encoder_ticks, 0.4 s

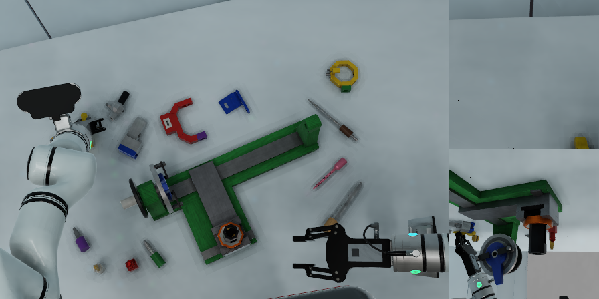R joints -17 93 -118 -76 -52 -66 -133, 160 -91 167, 29 91 -29, -96 29 -4, 35. L joints -52 -110 118 24 138 30 158, 522 224 15, 50 -1 -87, -3 -100 0, 11. Camera 112 49 1063, 26 -7 -96, -26 -97 0
1858,3105,707,1178,1460,1292,530,35,1460,797,3392,2327,3614,2387,3847,11

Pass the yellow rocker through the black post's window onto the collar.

1858,3105,707,1178,1460,1292,530,35,1468,800,3394,2338,3618,2388,3842,0
